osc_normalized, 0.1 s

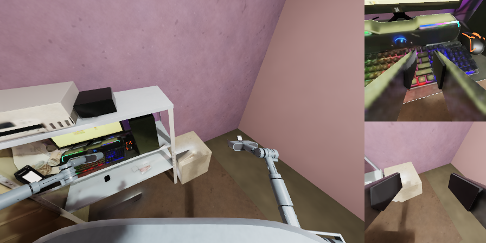R 661 -409 155, 81 0 -59, 2 -100 2, 88. L 586 637 95, 73 16 -67, 23 -97 2, 29. Base. Camera 22 -2 846, 79 0 -61, 0 -100 0

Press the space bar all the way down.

[0.000, 0.000, 0.000, 0.000, 0.000, 0.000, -0.99, -0.020, 0.026, -0.011, 0.006, 0.007, 0.005, 0.47, 0.000, 0.000, 0.000]
